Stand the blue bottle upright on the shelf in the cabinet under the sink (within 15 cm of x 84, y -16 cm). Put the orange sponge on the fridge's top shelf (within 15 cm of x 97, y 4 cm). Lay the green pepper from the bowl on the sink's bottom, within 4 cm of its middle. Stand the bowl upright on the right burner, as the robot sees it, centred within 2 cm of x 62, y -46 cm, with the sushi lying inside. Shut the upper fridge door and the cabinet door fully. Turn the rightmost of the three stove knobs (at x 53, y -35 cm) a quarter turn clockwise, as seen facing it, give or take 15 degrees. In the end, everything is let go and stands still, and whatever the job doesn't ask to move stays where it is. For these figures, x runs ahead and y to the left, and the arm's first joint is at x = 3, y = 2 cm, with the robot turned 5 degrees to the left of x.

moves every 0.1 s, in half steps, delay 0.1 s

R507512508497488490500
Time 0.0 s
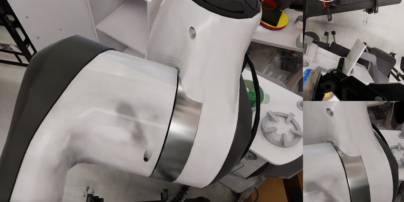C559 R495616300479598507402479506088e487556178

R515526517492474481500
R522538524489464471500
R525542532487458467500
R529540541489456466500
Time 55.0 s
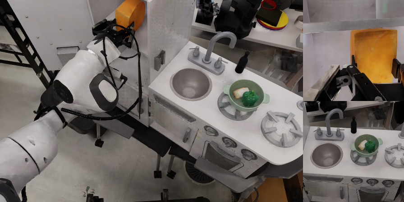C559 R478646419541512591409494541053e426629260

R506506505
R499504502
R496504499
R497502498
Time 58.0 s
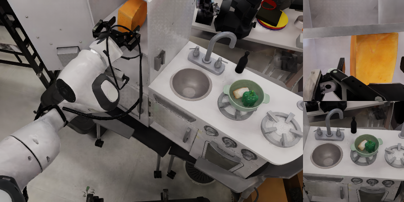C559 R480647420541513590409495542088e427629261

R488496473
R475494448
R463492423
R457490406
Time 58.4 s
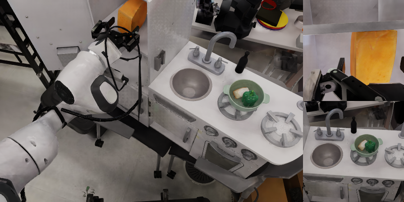C559 R478646417541512590409495542088e425628258

R456488397
R460488395
R455488402496498502500
R447488408495498504500
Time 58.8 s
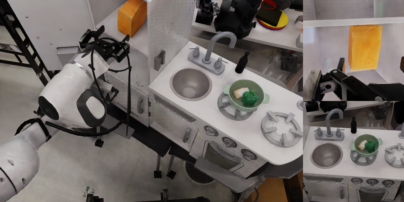C559 R471644405541511591409496542088e416624248

R454488426495498504500
R439484448494496505500
R429482468492494504500
R435482482490496503500
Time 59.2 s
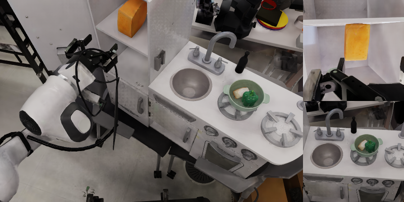C559 R462643395539513591408496540088e411620237

R427480496489494504500
R421480507488494503500
R414478516488492503500
R405476525488492503500
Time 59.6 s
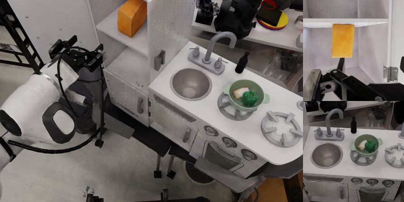C559 R451641393536518591407498537088e408618231

R399476528488490503500
R400476531488490503500e504484498
R399476533489490501500
R400478531490492503500
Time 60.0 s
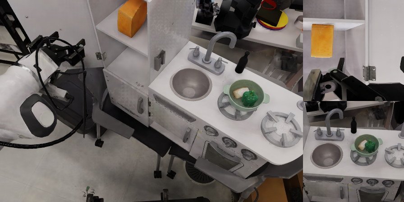C559 R436639395532524592406500533088e407617228

R400478531492494504500
R399478533495496504500
R397480534496496502500
R399482535
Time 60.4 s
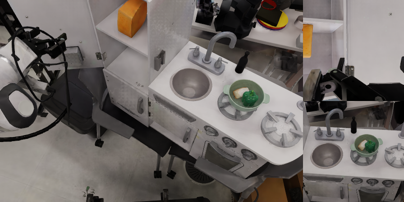C559 R422636398528530591404500529088e407617228

R401486537
R402488541507502498500
R402490545511504496500
R404492549512504494500
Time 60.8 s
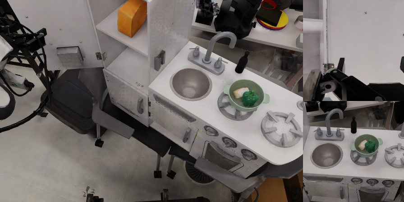C559 R407633400526532591404499527088e407620229

R402496551512504494500e519554563
R407498552512504494500e524544567
R419498561516504495500
R431496573519504495500
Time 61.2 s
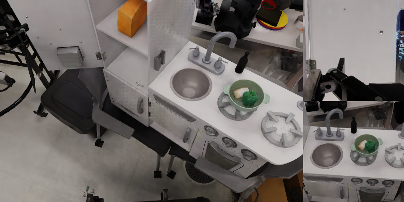C559 R394632404527528592404500528088e409626234

R458500584523502493500
R477510588525502491500
R492518582525500491500e562538596
R496522570522500492500e559528584
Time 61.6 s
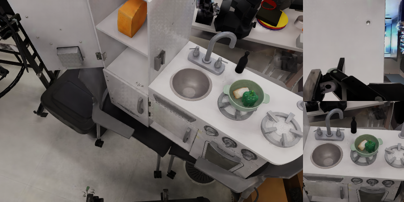C559 R389629412529520594404500529088e413630244

R494520556518498494500
R487516546512496497500
R485512536511496499500
R485512532512496497500
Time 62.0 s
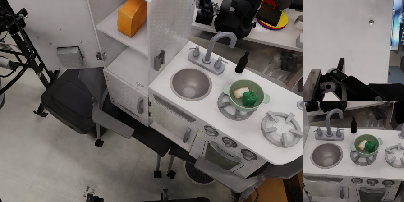C559 R391630420530513595405501530088e419632253

R489516530512498497500
R492520529511500496500e538508542
R494524528511500496500e539504541
R493522522508498499500
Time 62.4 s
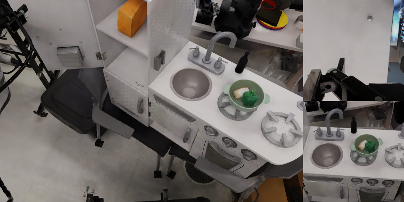C559 R391629423530508595404501530088e423633257

R492520517
R489516511
R487514507
R487516507
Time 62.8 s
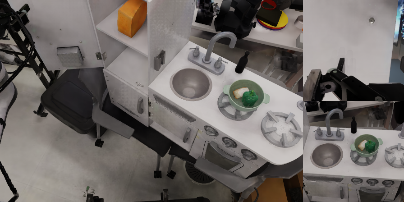C559 R391630424530505595405501530088e425633259

R491514505
R494510505
R498506503
hold
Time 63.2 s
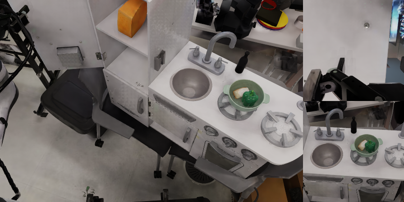C559 R390632425528505596404500528088e426633260

hold
hold
hold
hold
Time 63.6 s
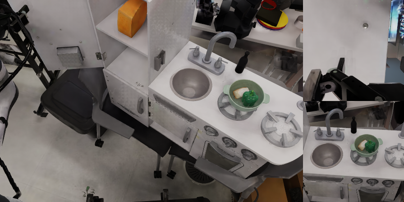C559 R390632425528505596404499528088e427633261

hold
R520500500498504499500
R539500505498506499500
R553500503497508500500
R561498499496508499500
R552496469489506501500
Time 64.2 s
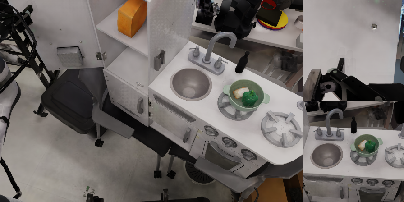C559 R394632426531506595405499531088e426633260

R538492438485502503500e424442408
R544490410479504504500e411418380
R554488392475504506500
R554492398475504506500
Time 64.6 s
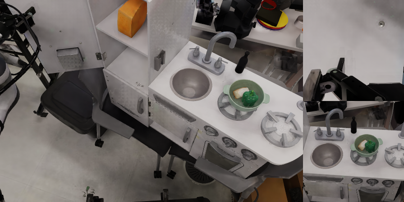C559 R396631421531511594405499531089e420628253

R561498395475502506500
R565504394475500506500
R565506396476498504500
R572504394478498506500
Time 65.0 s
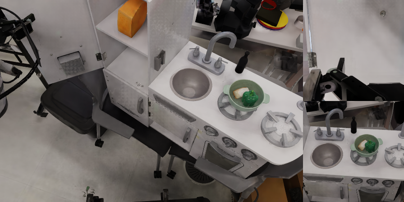C559 R401628409532521592406499533088e413616239

R577502395479496504500
R579502399481496505500
R586502402484496505500
R595500404484496505500
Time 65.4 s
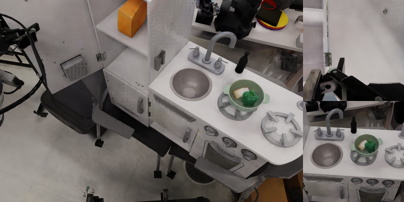C559 R408628397531528591405500532088e411605227

R597494408486496505500
R606494413486496505500
R609494415485496506500
R607496421485496506500
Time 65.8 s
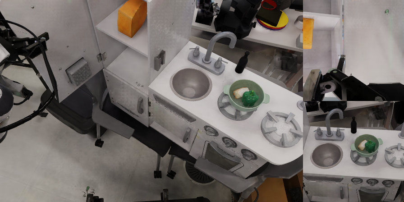C559 R417627387529534589405501531088e413595219

R611498426485496506500
R612502430485496506500
R612502435487496507500
R615504440487496507500
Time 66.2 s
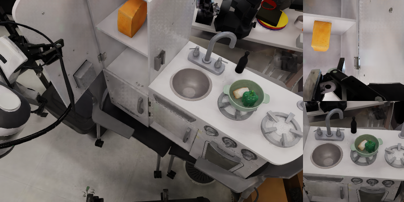C559 R430626380528540587405502530088e418586213

R616504446485496509500
R614506452485496509500
R614506457485498509500
R617506464487500510500
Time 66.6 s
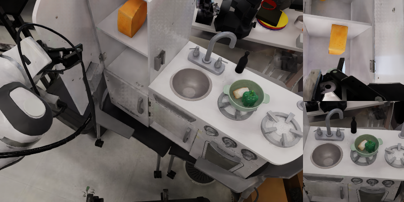C559 R444626375528545585405502530088e426577211

R613508466487502510500
R614508474488502509500
R613508482488504509500
R611510488488504509500
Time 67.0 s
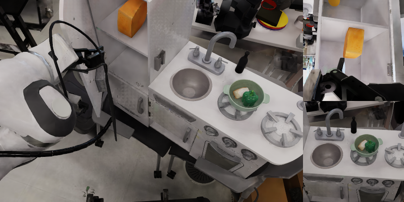C559 R458626373528550582405502532088e434570212

R615510498488504509500
R618510505485506509500
R615510511485506509500
R610506522485506509500
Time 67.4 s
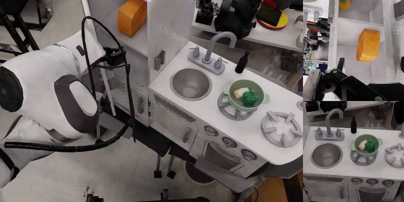C559 R472627373529555578406501534088e443565216

R604506533485506509500e576476549
R596504536487506510500e572482551
R589504539488506509500
R579504536490506510500
